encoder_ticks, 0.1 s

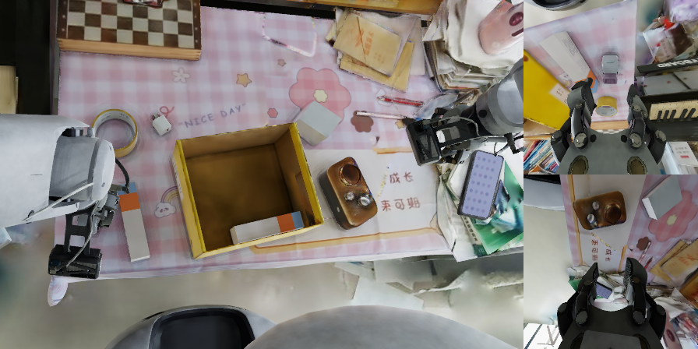R joints 48 -35 -63 -98 -41 -55 18, 390 -332 201, -3 17 -99, 98 18 0, 46. L joints -26 -48 60 -110 139 -29 26, 322 265 90, 0 -1 -100, 16 99 -1, 57. Camera 155 192 870, 26 -29 -92, -9 -96 27
2589,1653,1327,933,1585,1417,2248,46,1755,1504,2731,795,3625,1714,2338,57

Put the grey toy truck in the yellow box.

2590,1653,1327,933,1585,1417,2249,47,1774,1495,2728,806,3623,1717,2327,58
